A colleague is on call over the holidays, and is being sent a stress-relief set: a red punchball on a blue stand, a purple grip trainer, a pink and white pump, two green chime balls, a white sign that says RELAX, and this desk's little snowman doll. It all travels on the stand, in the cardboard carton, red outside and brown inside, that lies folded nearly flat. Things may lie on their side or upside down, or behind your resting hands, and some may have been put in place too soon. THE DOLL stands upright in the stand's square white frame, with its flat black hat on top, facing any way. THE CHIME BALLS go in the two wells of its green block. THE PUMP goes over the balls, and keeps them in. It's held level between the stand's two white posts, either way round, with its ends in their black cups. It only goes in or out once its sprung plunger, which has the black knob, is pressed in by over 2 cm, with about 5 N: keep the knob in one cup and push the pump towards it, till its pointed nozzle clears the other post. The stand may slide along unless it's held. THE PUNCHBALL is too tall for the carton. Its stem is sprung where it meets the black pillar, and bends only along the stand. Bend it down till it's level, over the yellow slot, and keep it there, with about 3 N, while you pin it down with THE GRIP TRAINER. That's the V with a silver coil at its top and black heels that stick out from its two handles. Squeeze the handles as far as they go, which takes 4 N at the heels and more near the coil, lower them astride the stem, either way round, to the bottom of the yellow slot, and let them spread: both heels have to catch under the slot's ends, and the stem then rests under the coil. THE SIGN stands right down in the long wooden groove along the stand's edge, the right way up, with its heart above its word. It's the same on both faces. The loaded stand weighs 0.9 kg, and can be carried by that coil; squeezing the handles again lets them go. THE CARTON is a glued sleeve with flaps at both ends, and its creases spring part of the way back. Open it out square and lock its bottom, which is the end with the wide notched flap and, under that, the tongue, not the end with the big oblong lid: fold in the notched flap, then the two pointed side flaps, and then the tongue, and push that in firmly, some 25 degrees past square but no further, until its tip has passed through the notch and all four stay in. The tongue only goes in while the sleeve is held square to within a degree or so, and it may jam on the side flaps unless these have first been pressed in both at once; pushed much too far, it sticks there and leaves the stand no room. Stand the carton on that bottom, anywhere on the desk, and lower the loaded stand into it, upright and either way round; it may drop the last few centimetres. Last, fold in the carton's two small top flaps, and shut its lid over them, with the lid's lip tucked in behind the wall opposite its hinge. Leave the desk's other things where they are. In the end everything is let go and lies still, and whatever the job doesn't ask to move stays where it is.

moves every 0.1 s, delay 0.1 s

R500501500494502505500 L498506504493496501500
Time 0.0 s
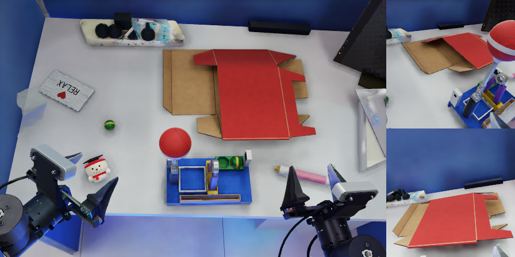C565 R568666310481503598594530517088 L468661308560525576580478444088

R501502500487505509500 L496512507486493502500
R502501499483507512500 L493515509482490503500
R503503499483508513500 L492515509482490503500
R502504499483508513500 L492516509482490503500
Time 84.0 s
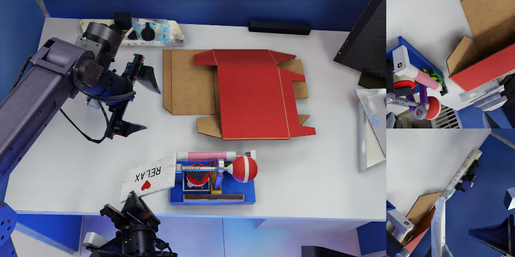C565 R484679298482546587446422531006 L492671343558581511533465588073

R524500487480501505494 L526515521517511494493
R524501490479502505494 L526514522518512494495
R523503492479503505494 L526513523519512494493
R522502491479504505494 L526513523519512494495
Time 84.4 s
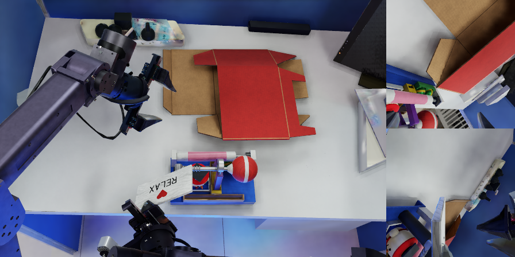C565 R492678295480563575452427549007 L500678349564575517541449575065

R521502491479504505494 L526513522519512494493
R520502491480505504494 L526512522519512494495
R519501492480506504494 L526512522519512494493
R519500492480506505494 L526512521519512494495
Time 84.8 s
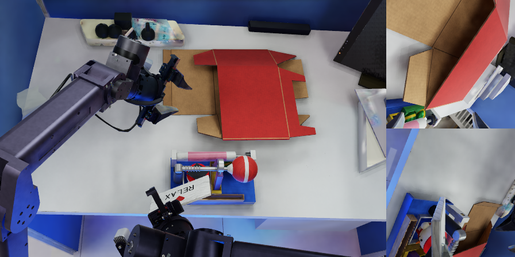C565 R501678292480580556461441571007 L510685358572566523547430553056

R518499496480507505494 L526512521519512494493
R517499499480508505494 L526510521520512494495
R516500502480508504494 L526508522520512494493
R516499504480508504494 L526508522520512494495
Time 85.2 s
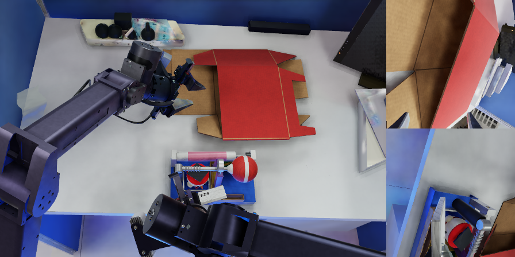C565 R507677293480591537474458587007 L519693366579556525549418530047

R515499507480508505494 L517503513514508496500
R514499510480508505494 L508497505507504497500
R513499512481508504494 L503492503504502498500
R513500512481508504494 L502493502503501498500
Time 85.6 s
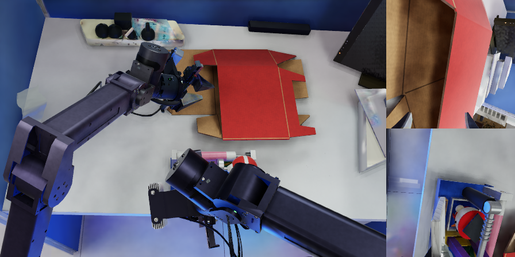C565 R513677298478595521487476596007 L523695369582552525548415520045

R513504512480508504494 L501496502503501499500
R511507510482507504494 L501496502
R507506505486504503494 L501497501
R501508499492500502494 L501498501
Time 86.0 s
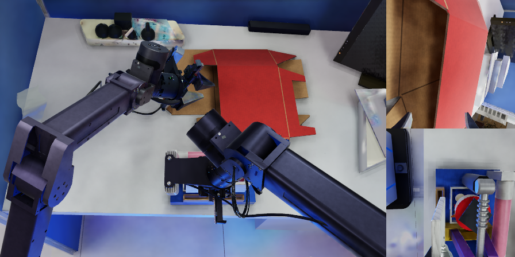C565 R518678305476597504501496600007 L523694369582551525548414518045

R498510496495499502494
R498511496497499502494
R498509497497499502494
R498508498497499502494
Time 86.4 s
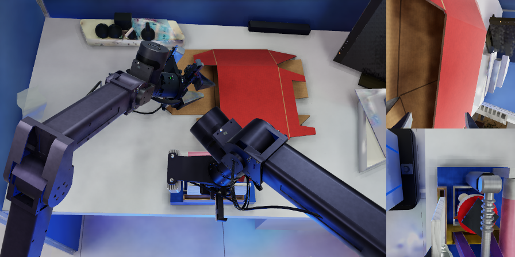C565 R518682305475597501502500600007 L523694369582551526548414517045

R498508497497499502494
R498509497497499501494
R497508497498499501494
R497505497
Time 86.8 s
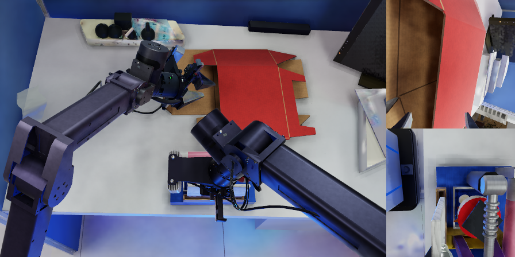C565 R519685305475597500502500600007 L523694369582550526548414517045

R498502497
R498501497
R499501497497499501494
R499501497
R498500496
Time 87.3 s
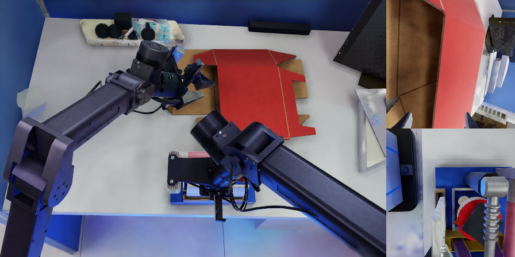C565 R518686305475597500502501600007 L523694369582550526548414517045

R499500496
R499500498
hold
hold
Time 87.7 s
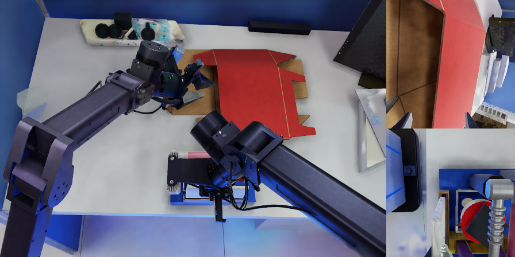C565 R518686305474597498501502600007 L523694369582550526548414517045

hold
hold
R501502500502500500494
R501504500
R501509501
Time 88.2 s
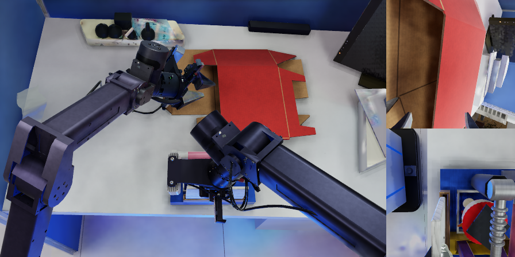C565 R518686304474597498501503600007 L523694369582550526548414517045

R500512503
R500514503
R500516502
R501511500
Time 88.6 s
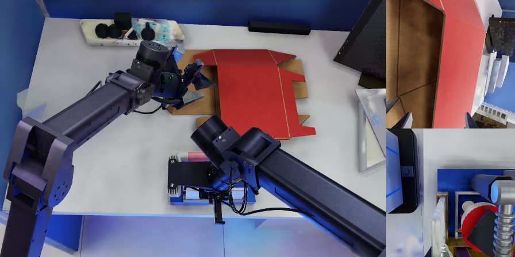C565 R518690305474596499501501600006 L523694369582550526548414517045

R500504500
R500501500501500500516
R500501500501500500516
R500501501501500500512
